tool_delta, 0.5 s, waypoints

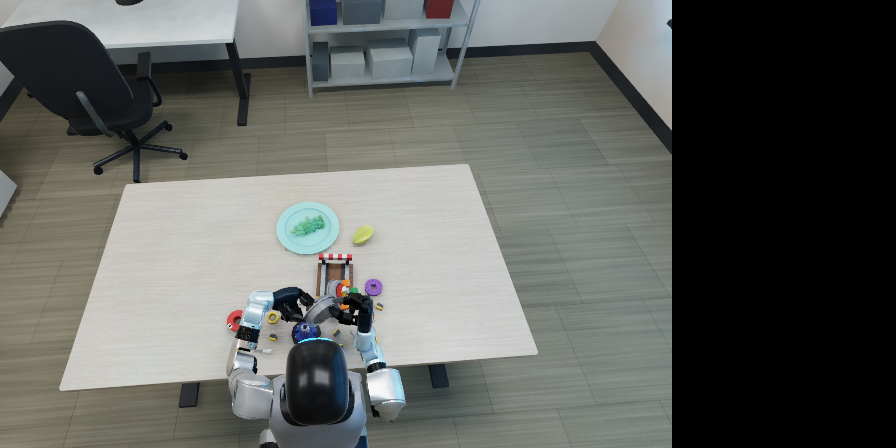R -17 983 398, -93 -36 -8, 30 -86 41, 26, tips -54 66 112, -51 99 120, -62 49 36. L -95 1010 371, 62 -16 -77, 78 24 58, 16, tips 1 70 122, 1 95 129, 42 42 54. Camera 1215, -1 83 56, 100 1 0

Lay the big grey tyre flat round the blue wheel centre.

R499499517501500500497t500499500i500501500 L500500500500500500484t500500500
